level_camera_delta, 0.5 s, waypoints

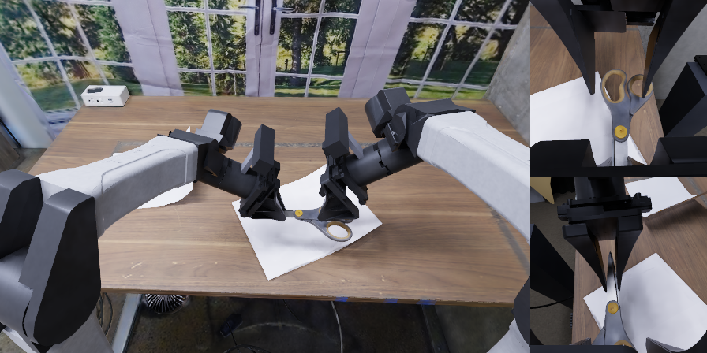R 109 467 367, -75 66 9, 16 5 99, 60. L 24 498 370, 87 50 -5, -4 -3 -100, 14. Camera 629, -1 73 69, 100 1 0

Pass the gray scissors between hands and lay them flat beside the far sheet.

R605453491506551504501 L340520489501463504486
